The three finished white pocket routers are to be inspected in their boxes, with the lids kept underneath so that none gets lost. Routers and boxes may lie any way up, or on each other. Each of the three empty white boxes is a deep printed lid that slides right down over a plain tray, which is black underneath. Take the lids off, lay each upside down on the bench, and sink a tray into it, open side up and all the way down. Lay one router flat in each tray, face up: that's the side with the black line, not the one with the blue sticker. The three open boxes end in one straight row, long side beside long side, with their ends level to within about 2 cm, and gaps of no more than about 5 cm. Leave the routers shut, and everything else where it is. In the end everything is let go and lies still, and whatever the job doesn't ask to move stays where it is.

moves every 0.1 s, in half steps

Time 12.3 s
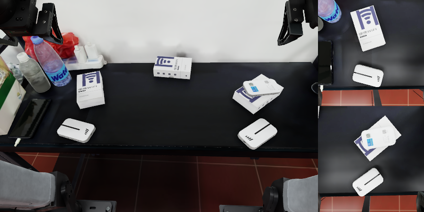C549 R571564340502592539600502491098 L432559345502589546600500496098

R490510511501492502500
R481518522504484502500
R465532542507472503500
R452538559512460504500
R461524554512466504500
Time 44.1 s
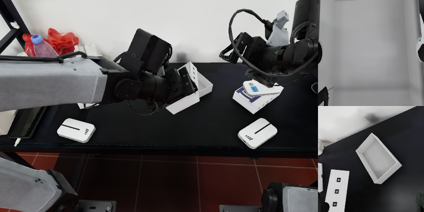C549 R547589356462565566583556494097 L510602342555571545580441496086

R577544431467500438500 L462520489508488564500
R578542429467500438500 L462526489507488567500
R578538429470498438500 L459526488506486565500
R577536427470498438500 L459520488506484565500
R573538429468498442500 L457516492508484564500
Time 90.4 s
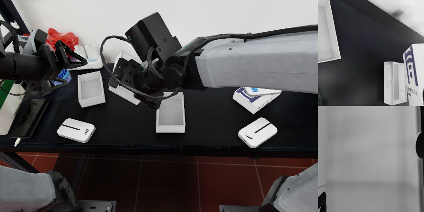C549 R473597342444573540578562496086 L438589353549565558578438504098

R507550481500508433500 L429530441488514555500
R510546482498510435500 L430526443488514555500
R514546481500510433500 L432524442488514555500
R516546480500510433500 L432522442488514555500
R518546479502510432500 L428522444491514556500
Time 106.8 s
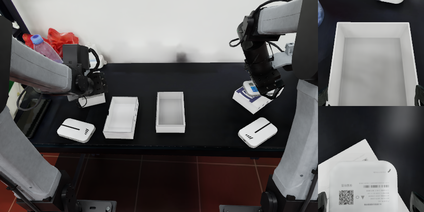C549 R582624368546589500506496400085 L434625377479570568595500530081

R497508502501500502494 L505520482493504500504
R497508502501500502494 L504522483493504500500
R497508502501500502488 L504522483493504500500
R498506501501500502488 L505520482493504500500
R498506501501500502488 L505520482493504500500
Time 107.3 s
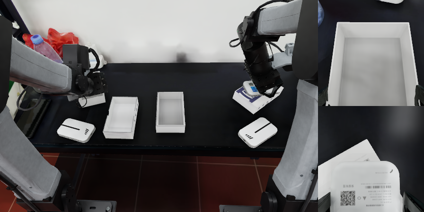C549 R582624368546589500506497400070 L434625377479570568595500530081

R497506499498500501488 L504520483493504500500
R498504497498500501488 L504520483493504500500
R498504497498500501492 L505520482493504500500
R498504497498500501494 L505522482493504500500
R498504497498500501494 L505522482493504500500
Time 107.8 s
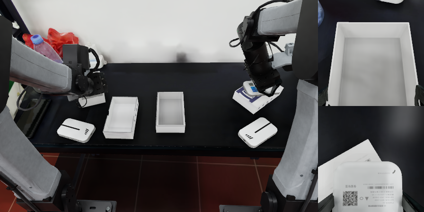C549 R582624368546589501506498400063 L434625377479570568595500530081

R498506497498500501504 L505498490496504500500
R498506497 L504474500498504501500
R497478502501500502500 L505448497
R497452507506500501500 L505422497
R498440504503500501500 L511406484499506503500
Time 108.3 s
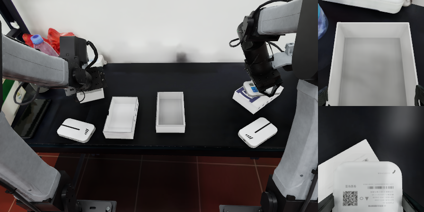C549 R582623368546589499506496400063 L434617378479570568595500530081

R499430506501500502500 L515408469497510507500
R497438507 L525446436488514510500
R498452504 L532478413480518513500
R497468499 L540500400475522513500
R497470502506500501500 L539510391475522516500
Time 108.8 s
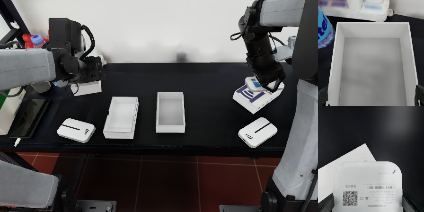C549 R582618368546589497506494400063 L439604369481569569597504523081

R497470507508500502500 L538510390476524518500
R498470508510500501500 L538504392479524519500
R498470508510500501500 L525506417481518515500
R498470508510500501500 L524508416481516515500
R498470508510500501500 L525510410481516515500
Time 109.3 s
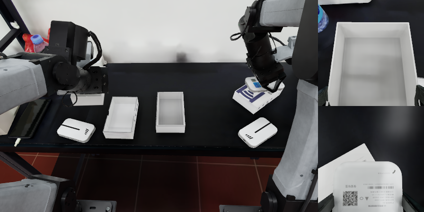C549 R582618367546589497506493400063 L445601356484572568599511512081

R498470508510500501500 L533504400482520516500
R498472508508500502500 L521506418484514513500
R498480508506500501500 L517518423483512514500
R497488507 L516530428481510515500
R499494506 L521528429484510515500
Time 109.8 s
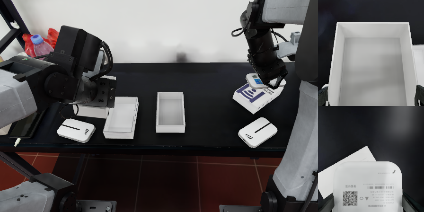C549 R582615368546589500506497400063 L452598343488574566598517498081

R498496504 L506524446489504512500
R499496506 L499532465491500508500
R499496506 L498538478493498507500
R497496507 L502540484493500504500
R497496507 L508534490
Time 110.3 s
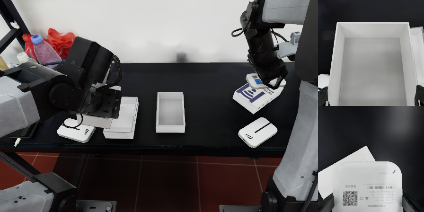C549 R582615368546589499506496400063 L455602338488577563598521494081

R499496506 L508528495
R497496507 L508524495
R497496507 L504524495
R499496506 L500526493
R499496506 L498526494498500504500
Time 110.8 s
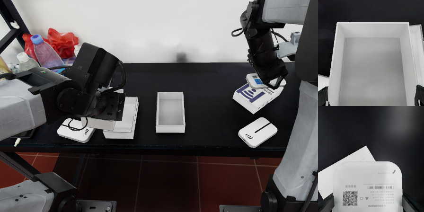C549 R582615368546589499506496400063 L457605338488577563598520494081

R497496507 L498522494
R497496507 L498516494
R499496506 L497512492
R497496507 L496512491
R499498506 L496514491
R499498506 L496512491
R497496507 L496514491
R497496507 L496514491
R497496507 L496514491
R497498507 L495514489
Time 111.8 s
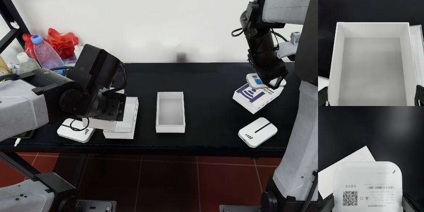C549 R582615368546589499506496400063 L457606339488577563598520494081

R497496507 L495514489
R499498506 L496510491
R498500504 L497506492
R498500504 L497506492
R498500504 L497508492
R498500504 L497506492
R498500504 L497506492
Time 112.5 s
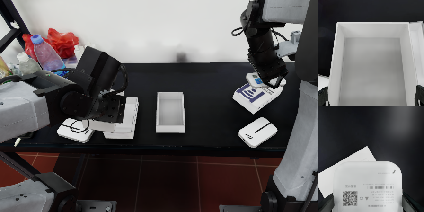C549 R582615368546589500506497400063 L457607338487577562598521494081

R498500504 L498504494
L498504494
L498504494
L498504494
L498504494
L497506495
L497504495
L497504495
L497504495
L497504495
L502496499
L508486505
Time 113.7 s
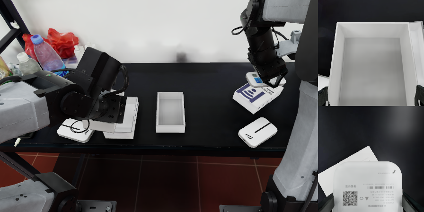C549 R582614369546589500506497400063 L457607338487577562597522493081

L518486510495500503500
L526486514494500506500
L530490517493500507500
L526496514493498507500
L515504509494498506500
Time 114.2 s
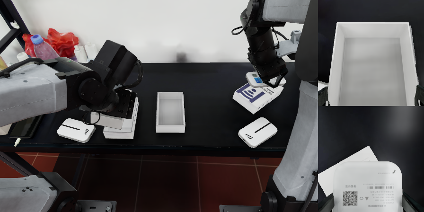C549 R582614369546589500506497400063 L463607341485579559596525491081

L507512503
L502514499
L503516501498498501500
L502518499
L503520501
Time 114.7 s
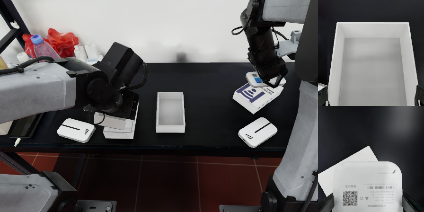C549 R582614369546589500506497400063 L464609342484580558596525492081

L503520501
L503518501
L501512502
L501506502
L500506500
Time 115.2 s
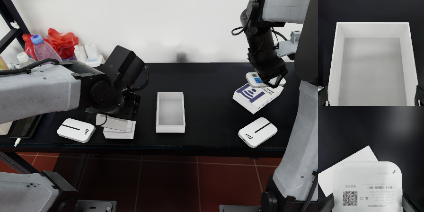C549 R582615369546589500506497400063 L464611342484580558596525492081

L500506500
L499504498
L499504498
L498504497
L498504497
L498504497
L498504497
L498504497
L498504497
L498504497
L496504498
L497504499
hold
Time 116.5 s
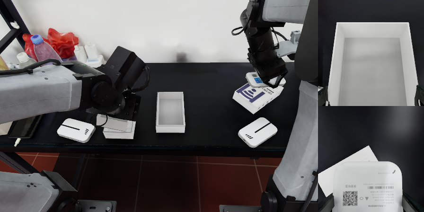C549 R582615369546589500506497400063 L464612342484580558596526492081

hold
hold
hold
L501500502501500502490
L502502503503500501490
L507502507506500498490
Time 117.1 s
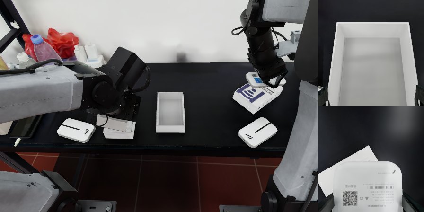C549 R582615369546589500506497400063 L464612342483580558596526492081

L512502511507500496490
L518502517510500494490
L522502519512500492490
L521502518513500494490
L519500519515500493490
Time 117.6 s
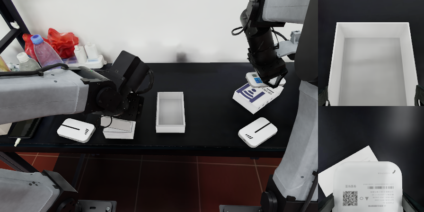C549 R582615369546589500506497400063 L467614344485578561596525492081

L515498516515498490490
L514494515517498489490
L514494515518498488490
L514492515518500488490
L514492515520500487490
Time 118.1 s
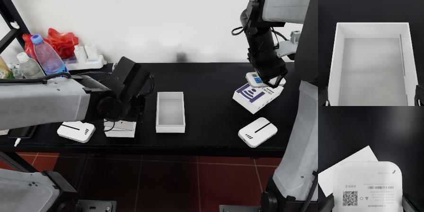C549 R582615369546589500506497400063 L468615345486573567597522495081

L516496514517500486490
L521502510514502484490
L525502510510502479490
L525504510506502477490
L527504509503502475490
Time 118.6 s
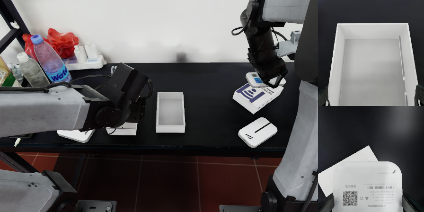C549 R582615369546589500506497400063 L469616346490570571599517497081

L527502509502504473490
L529504508500504471490
L525508505500504474490
L525512505498504478490
L524516504497504481490
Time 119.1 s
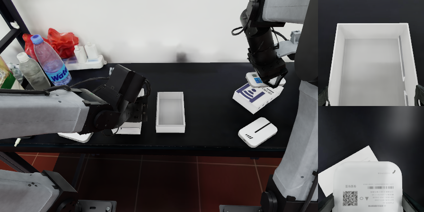C549 R582615369546589500506497400063 L471618347497570572600507497081

L521518503496504483490
L517516501497504485490
L514514500497504488490
L513510501498504489490
L510508501496504491490
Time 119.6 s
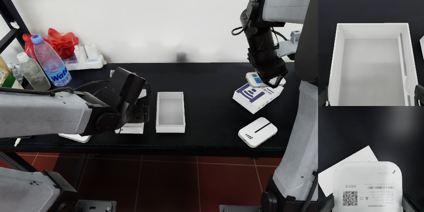C549 R582615369546589500506497400063 L473620348500570572600502497081

L510506501497504492514
L509504499497504492514
L509504499497504495510
L507502500498504494500
L508502502498504494500
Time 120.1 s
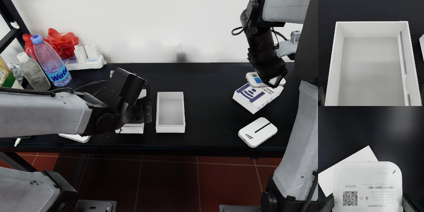C549 R582615369546589500506497400063 L473620348501570571600502497093

L507502500498504494500
L512490507496504493500
L515480512493504493500
L514468515481504496500
L514460515470506498500
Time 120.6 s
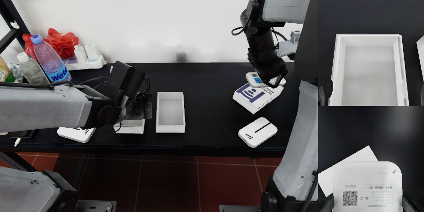C549 R582615369546589500506497400063 L473619349502572569600501497093

L509460511456508502500
L503470498446510504500
L494492480441510507460
L487510465442510509460
L490520466457510507460
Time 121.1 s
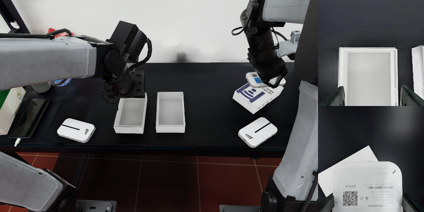C549 R582615369546589500506497400063 L474610354499587549600502497050

L497518481473508503466
L504532488486506500475
L507548496491506497492
L506562498493506497500
L505572497495506496500
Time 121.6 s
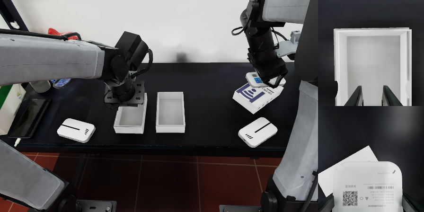C549 R582615369546589500506497400063 L472619351497592540600506496020

L508560497498504494500
L511548498501502490500
L511536498502502489500
L509532496503504491500
L508528495502502492500
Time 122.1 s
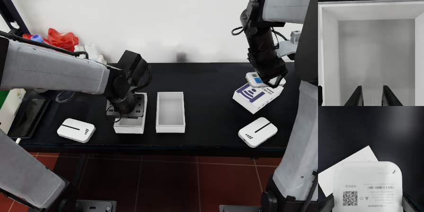C549 R582615369546589500506497400063 L471628349497592540600505495020

L508526495500502493500
L510522494500502493500
L506524491498502494500
L509498499498502494500
L514470510498502494500
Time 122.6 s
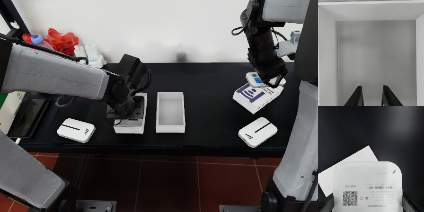C549 R582615369546589500506497400063 L471630349499590543600504496020

L514432515497502495500
L516396518498500494500
L512392507496500493500
L502408489491502497500
L497452476487502499500
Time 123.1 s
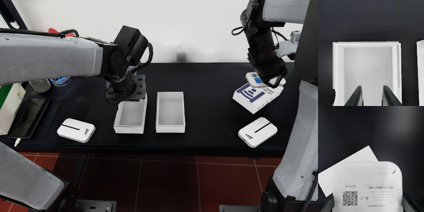C549 R582615369546589500506497400063 L474613354500589545600502496020

L495482474487502499500
L498494478489502498500
L501490487495502496500
L505488492497502495500
L507486496498502494500
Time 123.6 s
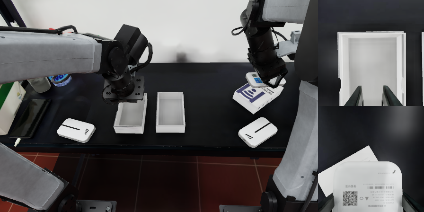C549 R582615369546589500506497400063 L473613351497591541600505496020

L507486496498502494500
L507486496498502494500
L508486497498502494500
L508486497500502493500
L508484497500502493500
L508484497500502493500
L508484497500502493500
L508484497500502493500
L508484497500502493500
L507486500500502493500
L506490501
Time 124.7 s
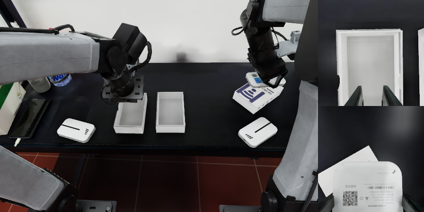C549 R582615369546589500506497400063 L473612351500592540600503495020

L504494502
L501496502
L500494504
L499494503
L500494504
L500494504
L500494504
L500494504
L500494504
L500494504
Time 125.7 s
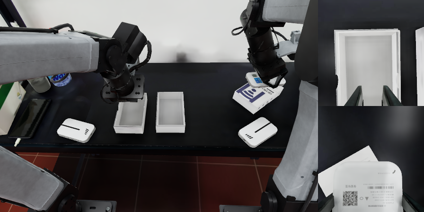C549 R582615369546589500506497400063 L474612351501592540600502495020

L499496503
hold
hold
hold
R495508496504498507500 L510502505497500495540
R490516495508494512500 L520502509495498489540
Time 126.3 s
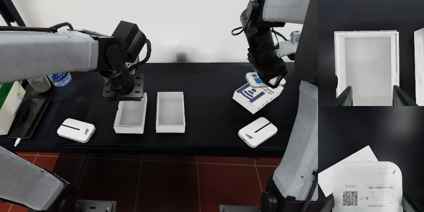C549 R582616368545589500506497400063 L474611351502592540600500495049

R485510495519488519500 L545494518494500475540
R482490502531484523500 L565494523491504463530
R483466514545480526500 L582492524488506455521
R481456526553476527500 L592490524486508449506
R478462533554472529500 L600486526486508445500
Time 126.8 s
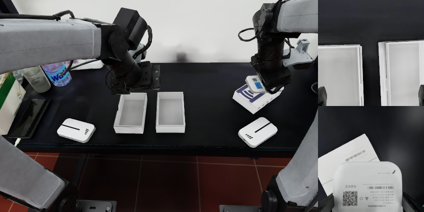C549 R580615365532593517513513402063 L485607356523590536597478493089

R475468535553470530500 L603484527487510442500
R473468536554470532500 L603484527485510440500
R472464537556470531500 L604482526485510440500
R470458538560468530500 L606478527485510440500
R468452539562468529500 L607476526487510439500
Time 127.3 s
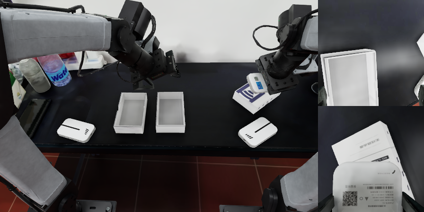C549 R578614365514591540519537409063 L499604360551582528586449493089

R467448541562466529500 L609472525487512439500
R468442542563466528500 L611470524489512438500
R471446540551472520500 L585476517491512453500
R472444537552472519500 L583474518493510452500
R471440536556470521500 L590470518492512450500
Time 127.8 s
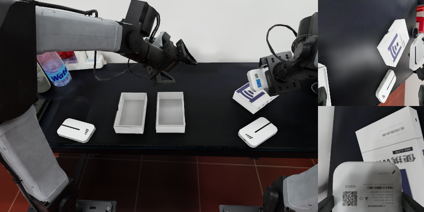C549 R575611366494580560520560423063 L513600365573565521567426496089

R471438528561470525500 L602468522490512444500
R470432527563470528500 L609468522490514440500
R465428530566468529500 L610464520490514437500
R465426530568466528500 L608458521492516436500
R464424525568466528500 L606452520494516435500
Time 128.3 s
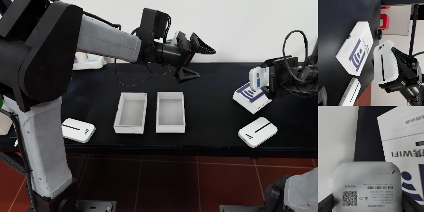C549 R572608367473557578513582444063 L531598371592537513537407503089

R465424523568466528500 L605446518494516435500
R464426518568464528500 L601448513497510440500
R464424514567464526500 L599452505500506448500
R470426510556470516500 L570460498502504463500
R467418507555472512500 L555462486504506473500
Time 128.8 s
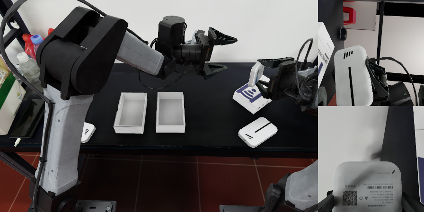C549 R569604370456529585500595468063 L547593373599510508510401506089

R464416504554472510500 L544466479507504481500
R467432500546474509500 L536478482509504487500
R469436501539480501500 L530496483505504492500
R471432502536484496500 L518506491504502495500
R474432505532488494500 L511510498
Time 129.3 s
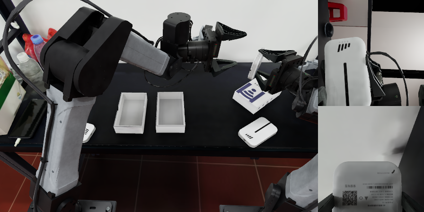C549 R567597372450512586496599484063 L551588371600505506505400505089

R474444505526488493500 L509512499
R477450505523488492500 L511512498
R480452506523490492500 L509514499
R483452506523492492500 L509514499
R482454505519492493500 L508512497
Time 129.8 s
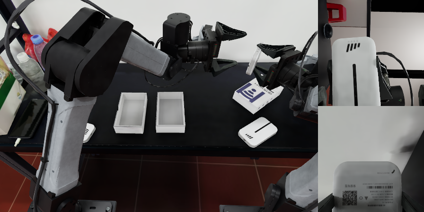C549 R566594373448508585496599489063 L551588371600504506504400504089

R483454506517494494500 L509512496
R484458505515494493500 L509512496
R487460501515496493500 L509512496
R489464498515496493500 L509512496
R489462498515494493500 L509512496
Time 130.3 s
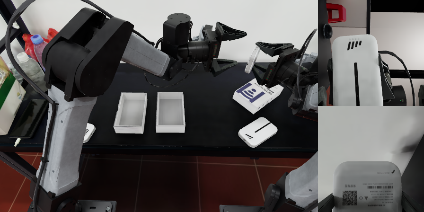C549 R565593374448508585496599489063 L552588371600504506503400503089

R488460496516494492500 L508512497
R488460496516494492500 L504508500
R488460496516494492500
R488458496516494492500
R488458496516494492500
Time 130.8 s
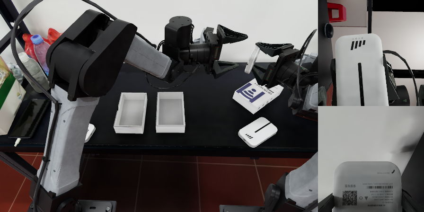C549 R565594374448508585495599488063 L553590371600504506503400503089

R488458496519494493500
R488460496519494493500
R488460496518494491500
R488460496518494491500
R488460496518494491500
R488460496518494491500
R488460496518494491500
R488460496518494491500
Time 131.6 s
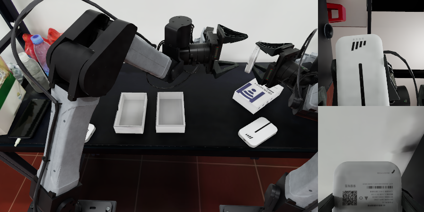C549 R565593374448508585495599488063 L553589371600503506503400503089

R489462498516494492500
R492470498515496493500
R494482499509496496500
R494488499505496497500
R494492499503496498500
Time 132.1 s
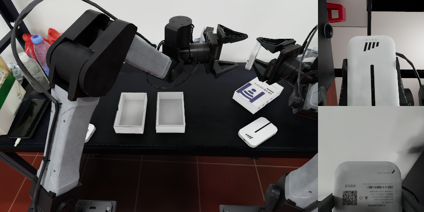C549 R564589374448504585498600494063 L553589371600503506503400503089

R494492499
R494494499
R494494499
R494494499 L504500495
R496496498 L509500487500502500500
R496496498 L519500474500506500500
R496496498 L529502460498510501500
R497496499 L533500455500512500500
R497496499 L530500457500510500500
